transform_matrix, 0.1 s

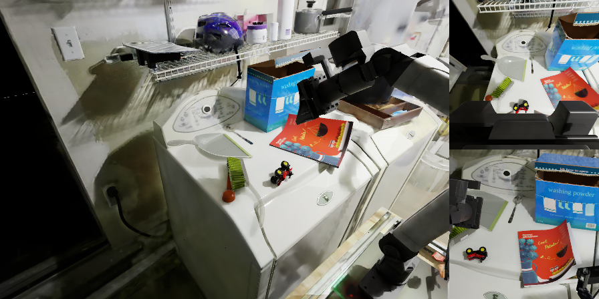R 342 -2 238, 77 3 -64, 3 -100 -1, 44. Camera 4 538 547, 66 -50 -57, -60 -80 0
matrix: 0.641 0.026 0.767 0.342 0.008 -1.000 0.027 -0.002 0.767 -0.011 -0.641 0.238; gripper: 0.044

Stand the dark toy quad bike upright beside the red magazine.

matrix: 0.515 0.175 0.839 0.348 0.040 -0.983 0.181 -0.016 0.856 -0.059 -0.514 0.181
